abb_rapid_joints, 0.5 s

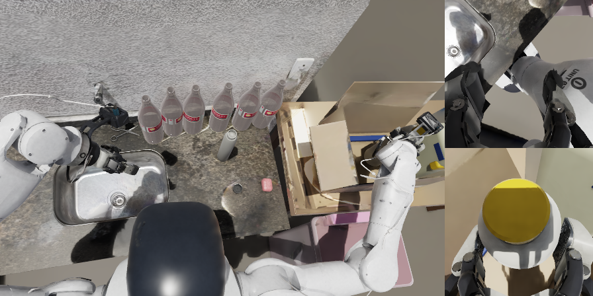R joints 67 -3 -45 -69 -11 35 48, 423 -822 296, 48 -70 -54, -82 -57 0, 84. L joints 95 51 -130 -98 -77 -2 -77, 331 113 429, 2 -51 -86, -56 -72 41, 65. Camera 102 -21 1194, 32 -15 -94, -8 -99 13
T_ROB_R: MoveAbsJ [66.5,-3.5,-44.6,-68.5,-11.4,35.2,47.6], vmax, fine, tool0;
T_ROB_R: g_MoveTo 84.4;
T_ROB_L: MoveAbsJ [94.9,50.6,-129.7,-97.6,-77.1,-1.8,-77.2], vmax, fine, tool0;
T_ROB_L: g_MoveTo 65.3;

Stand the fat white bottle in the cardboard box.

T_ROB_R: MoveAbsJ [65.8,-2.8,-44.9,-69.1,-10.7,35.5,46.4], vmax, fine, tool0;
T_ROB_R: g_MoveTo 45.4;
T_ROB_L: g_MoveTo 66.1;
